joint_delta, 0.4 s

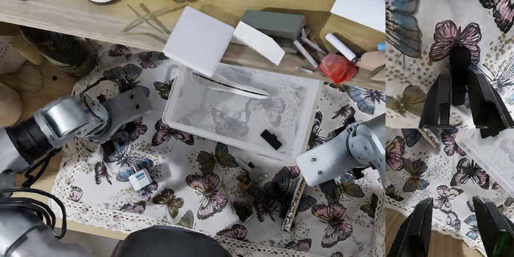R joints -131 -79 128 -5 21 -12 66, 265 -205 131, -1 0 -100, 81 58 -1, 37. L joints -66 72 -57 -12 -70 73 -15, 232 172 15, 3 -21 -98, -75 -66 12, 16. Camera 148 12 832, 15 3 -99, 22 -98 0

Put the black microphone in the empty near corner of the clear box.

R500500500500500500500501 L414536533467433596482484
